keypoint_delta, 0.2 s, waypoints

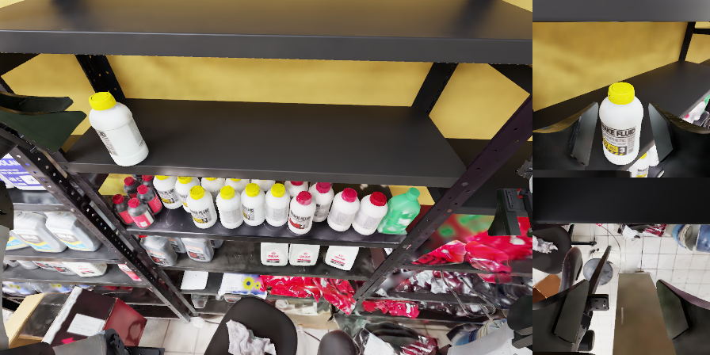R 587 508 295, 1 89 46, 100 1 -4, 87. L -360 235 389, 63 -34 69, 73 -1 -68, 66. Camera 703, 0 74 68, 100 0 0

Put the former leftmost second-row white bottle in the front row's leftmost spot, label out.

R500500500500500500500500500 L500500500503500497496500503
